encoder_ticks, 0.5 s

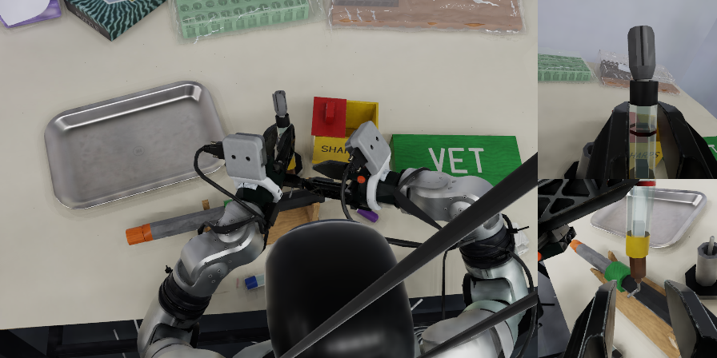R joints -39 -38 -3 -24 80 72 2, 298 -34 175, 47 81 -36, 75 -58 -31, 33. L joints -38 21 -17 -36 -64 39 40, 345 7 228, 89 -45 1, -43 -85 32, 18. Camera -104 74 908, 48 -5 -87, -11 -99 0
1608,1621,2008,1772,2954,2869,2076,33,1617,2285,1849,1636,1322,2488,2508,18

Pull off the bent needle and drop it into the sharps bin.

1603,1620,2011,1782,2964,2873,2075,33,1613,2277,1843,1634,1327,2482,2503,0
